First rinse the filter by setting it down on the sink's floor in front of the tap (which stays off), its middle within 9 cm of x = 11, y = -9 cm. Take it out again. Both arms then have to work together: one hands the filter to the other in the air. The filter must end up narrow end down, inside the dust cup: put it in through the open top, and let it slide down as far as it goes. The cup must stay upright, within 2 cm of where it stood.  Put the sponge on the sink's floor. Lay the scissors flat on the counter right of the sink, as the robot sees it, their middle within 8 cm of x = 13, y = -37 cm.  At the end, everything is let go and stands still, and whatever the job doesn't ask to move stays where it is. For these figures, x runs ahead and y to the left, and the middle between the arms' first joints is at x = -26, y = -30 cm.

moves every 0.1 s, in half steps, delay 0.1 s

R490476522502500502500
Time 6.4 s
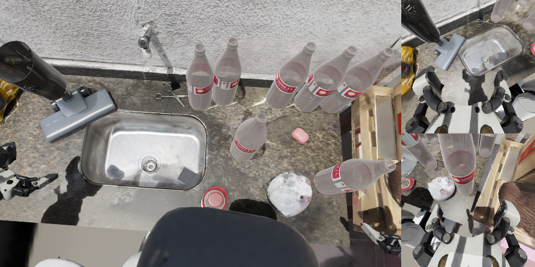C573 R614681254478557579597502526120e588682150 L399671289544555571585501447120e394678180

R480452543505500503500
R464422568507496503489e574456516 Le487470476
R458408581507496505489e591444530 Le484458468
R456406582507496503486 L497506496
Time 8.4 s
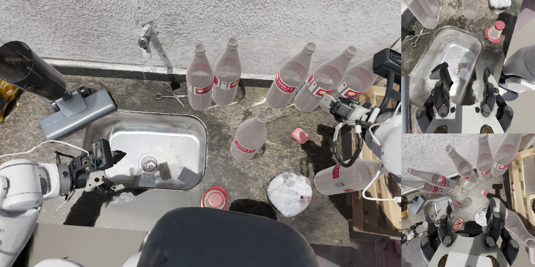C573 R575639311498576565592527472084e621607208 L456691282579558518528492404074e378669197

R496514511478528502500 L632536457498542502500
R492520512476528502500 L633528452503536506500
R492526512474530503500 L633524450507532507500e532540604
R494546511484520499500e435452533 L621516451509528504500e551554586
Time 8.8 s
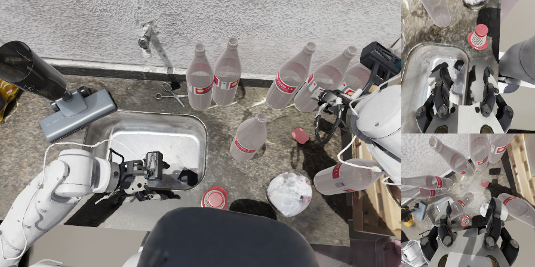C573 R571644312505586550583524450084e607587211 L482699274578563498502494400074e378672218

R496566513495508495500 L603512454509524504500
R500570502495502497500 L579506465507518503500
R503560495497500496500e488494510 L562502472502514500500
R504532497e484488501 L532502484500506498500
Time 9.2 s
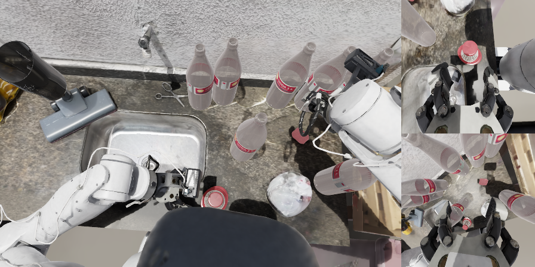C573 R571655314510588546580520444084e600583217 L500702266574567490487500401074e388682232

R505510495 L513500492
L503500495
L505500495
L505500495
L503500495
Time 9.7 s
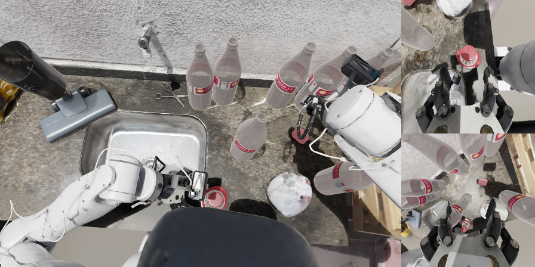C573 R571658314511588546580519444084e598582217 L502702265574567489485500401074e390684234

L501500496
hold
hold
hold
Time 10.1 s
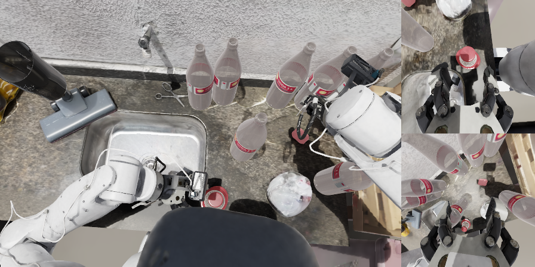C573 R571658314511588546580519444084e598582217 L503702265574566489486499401074e391684233

R504528499500500498500 L520516496
R510554498499500494500 L538532495
R515592493496502491500e483500530 L549538489
R517610493498502488500e475500541 L549538489
R522620488495502485500 L541530490
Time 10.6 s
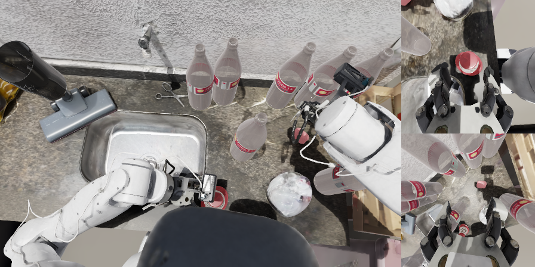C573 R573670315515587547581516444084e597583221 L510708264574567490486500401074e396689233

R520620488495500487500 L533524492
R518622488496500489500 L517514495
R518622486496502489500e473530570 L507504497
R516608487494502489500e468530567 L502500500500500500460e496494511
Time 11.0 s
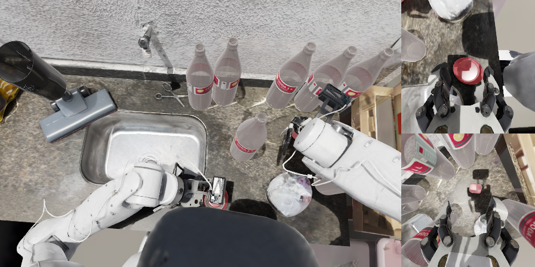C573 R577689314523585547582509443084e595587231 L515712263574566489486499401074e401692232

R518592488494500489500 L502500500500500500460e496494511
R511568496499500492500 L500500500500502502470
R509552494499500494500 L500500500500500500483
R504528497 L502464500500500500483
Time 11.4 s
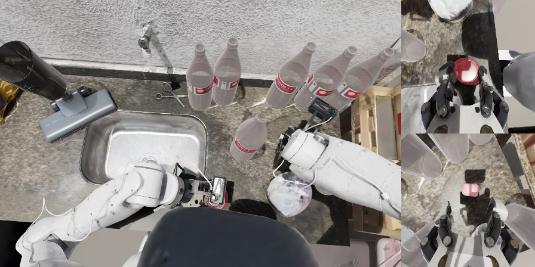C573 R580708313530584545582502442084e591593242 L515712263574566489486499401048e401691233

R502512498 L500430498500500500483
L503444506
L503480506
hold
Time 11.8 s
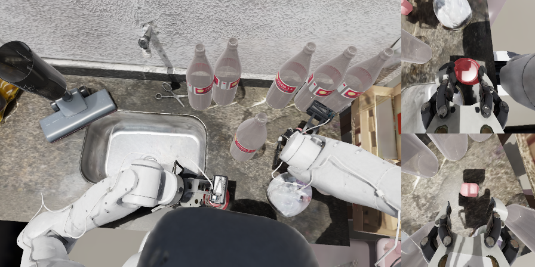C573 R581711312531584545582501443084e590595244 L515704263574566489486499401048e401690237

hold
hold
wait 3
R506520511 L479502526500494498490
R514540520 L457502553501490496490
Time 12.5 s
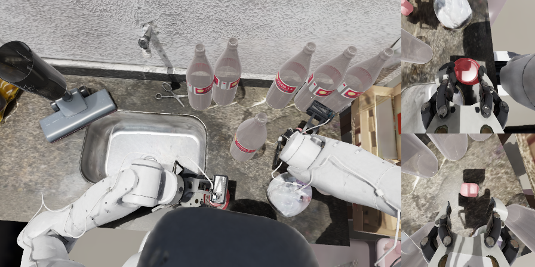C573 R581712313531584545582501442084e590596245 L515703264575566489486499401048e400689237

R518552521 L431508586501482496490
R520552521 L418508603501478494490
R517544517 L406522607501474496490
R515536513 L403534602501476496490
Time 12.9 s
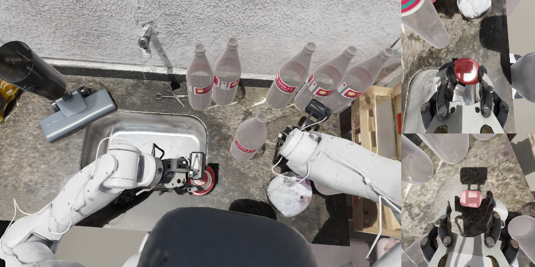C573 R584721318530584546582502442084e590602250 L501704281578562499498501400048e392685234

R509520506 L401554590498476500490
R506508501 L401568582497472505490
R502502500498500500460 L403578569497474505490
R502500498498500500460 L406586561495476505490e484488479
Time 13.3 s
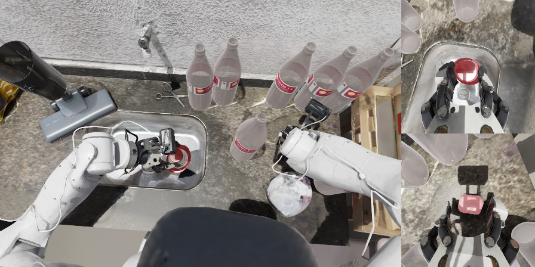C573 R585724319530584545582501442077e590605252 L482714299577562513515501401048e386681227

R504500499500500498471 L405590557495476507490e485488487
R504500499500500498489 L404594553495476507490
R502466498 L425594543497480505490
R502430498 L444592535497484505490
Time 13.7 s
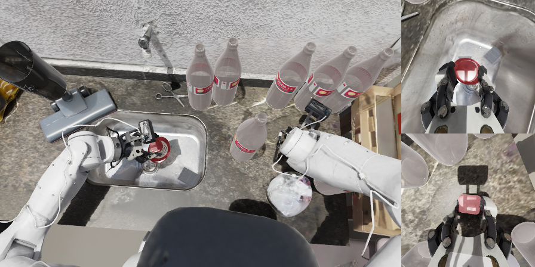C573 R585723319531584544582501442045e590604251 L464733311572565524531500405048e385681225

R501442506 L475582519496492501490e509506515
R501478506504500499506e512494488 L498572509e506502521
Re511504496 L502550500
L502528498
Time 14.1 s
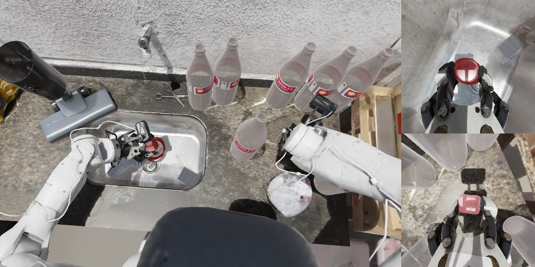C573 R586715319531584545582500442045e591600248 L459747315570566527536499407048e387683226

L500508502
Le493492505
L500502500500500500523e491490506
L498502498500500502523
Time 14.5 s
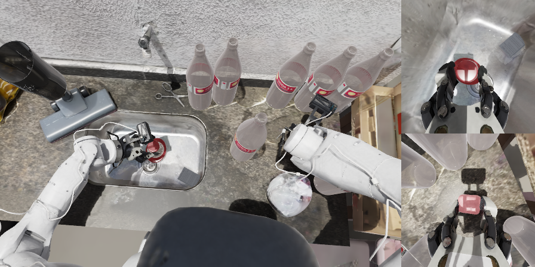C573 R585715319531584545582501442045e591600248 L459750315570566527536499407050e388683227

L498500498500500500517
hold
hold
hold
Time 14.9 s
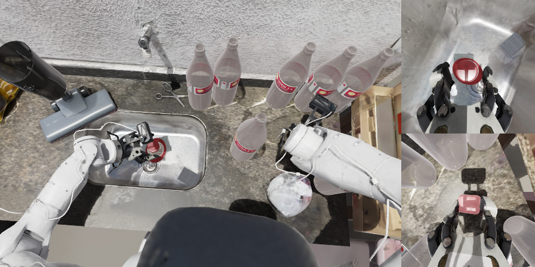C573 R585715319531584545582501442045e591599247 L459750315570566527536499407069e387682227

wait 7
R481482477494496511500 L491468498
R462466452490492520500 L480436494
R445440433489490529500 L465406496502488491500
R433430417486486535500 L456396494501476484500
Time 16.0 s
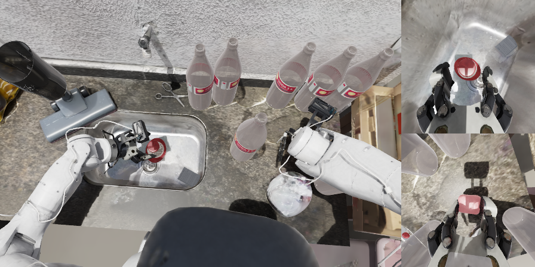C573 R579712311520589540584506445045e595595241 L457741314571565528538498408069e383678225

R426424412487484537500 L446400492499466474500e442424442
R426426410485486537500 L442404495500458465500e452428430
R424434409487478529500e540488411 L435412490498456466500
R422442411492468520500e532496423 L435412488496454466500
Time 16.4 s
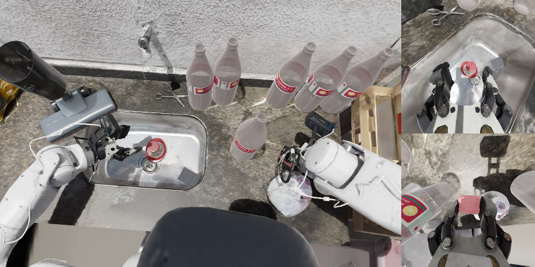C573 R563698291492595529586521454045e602588223 L446719315573548548560486422069e373665213

R413450407495454507500 L429412489497456464500
R413454407499444496500 L423410490499456462500
R408468412500440492500 L413410494498454460500
R404480423502440489500 L409410493500456459500e544514408
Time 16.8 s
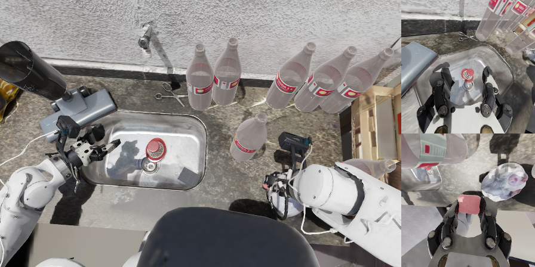C573 R548690274480596520595524479045e604585212 L433702314567532568574467442069e373660196

R393502451500442490500 L417422493500462465500e543514425
R384520479500442492500e427490599 L428432495501466471500
R383542514499454494500e416512626 L449448498502476479500
R381554537498464498500 L461462497501482486500
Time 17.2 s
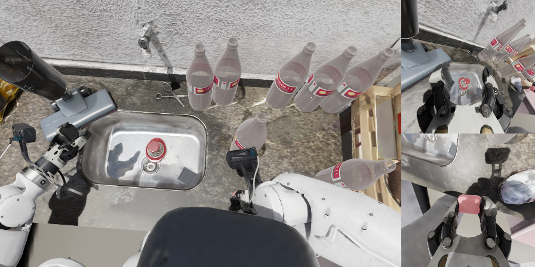C573 R524690264480597512596517523045e590581225 L414684313550515586576445466069e381662180

R388564556498470498500 L479480498500490492500
R397568566500472498500 L495494497
R406572573500472498500
R410576574500472498500
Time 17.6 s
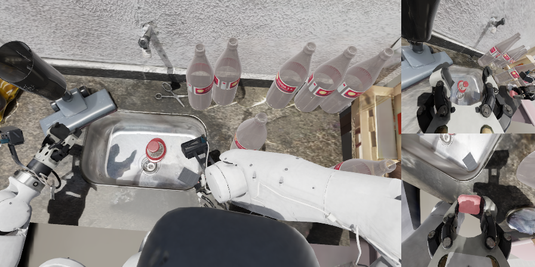C573 R502703276479597507588516544045e569589247 L410681313545512589575441470069e383663177

R419584578502482498500
R427590579506490497500e426598559
R444600578514510497500e445606551
R453608574520528498500
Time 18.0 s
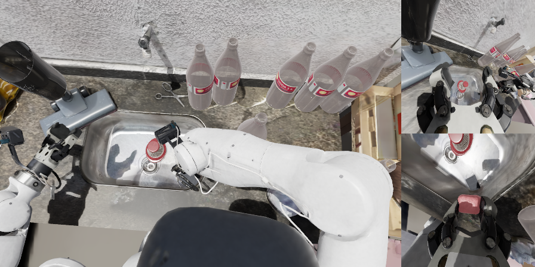C573 R486719293480597510584512554045e552606260 L411681313545512589575441470069e384663177

R474616568524534498500
R488620565524534498500e470628524
R495618550518528497500e476626515
R492612534512522500500
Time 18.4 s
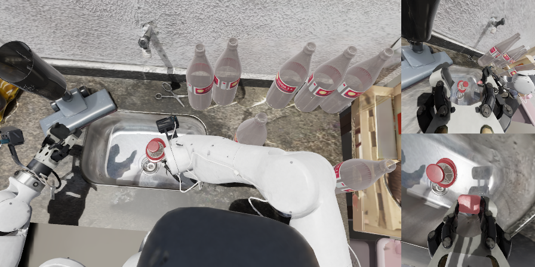C573 R481741309486594532594502534045e544628266 L411681313545512589575441470069e384663177

R493594516506510499500
R499580504
R498552500
R502528502
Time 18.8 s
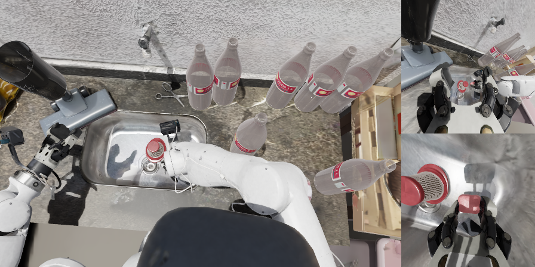C573 R480759312489593536596501527045e538644265 L411681313545512589575441470069e384663177

R501510504
hold
R498500502500498500530
R498498502500500500530
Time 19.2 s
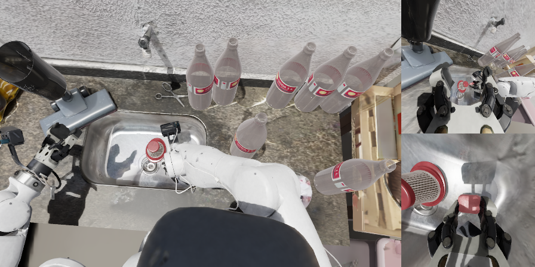C573 R480762312489593536596501527050e535644264 L411681313545512589575441470069e384663177

R500498502502500500520
hold
hold
hold
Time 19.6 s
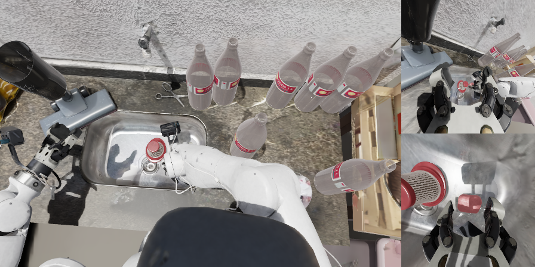C573 R480762313489592537596501527074e534644264 L411681313545512589575441470069e384663177

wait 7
R501468496
R502434491
R489414494501486506500
R474410493501472508500
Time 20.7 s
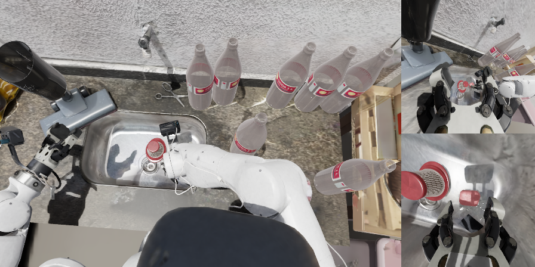C573 R480754311488592536596501529074e537637265 L411681313545512589575441470069e384663177

R464430495502458510500e534452506
R455450496503446514500e534476506
R456472494509450517500
R455480498521452516500
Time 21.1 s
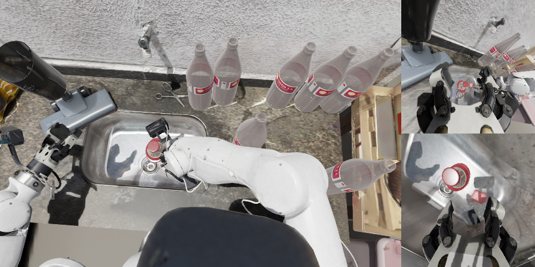C573 R471741309468590531581508559074e542628266 L411681313545512589575441470069e384663177

R465496496525460514500
R473504497525470512500e513520506
R478508492518476509500e515524505
R484508491512484508500
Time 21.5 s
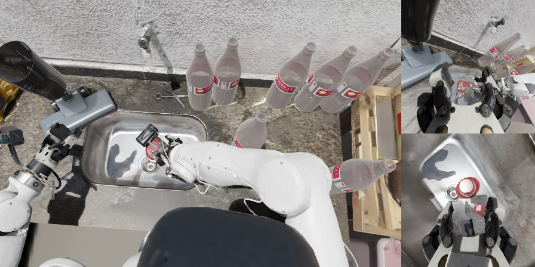C573 R465739309452580535562503578074e543628266 L411681313545512589575441470069e384663177

R491504496505492503500
R499506496
hold
hold
